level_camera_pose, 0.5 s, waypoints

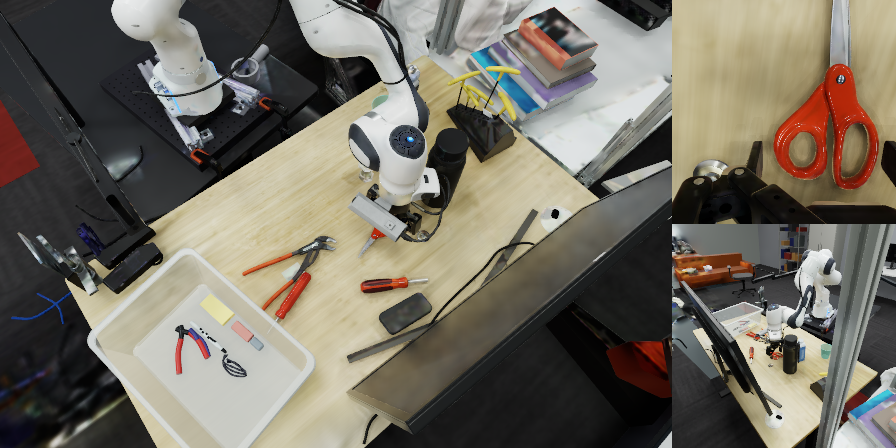R 134 1015 529, 1 100 1, -76 0 65, 87. Camera 1029, 0 89 46, 100 0 0
R533754382501600501424500565087

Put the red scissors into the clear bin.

R533756383501600502423499564088
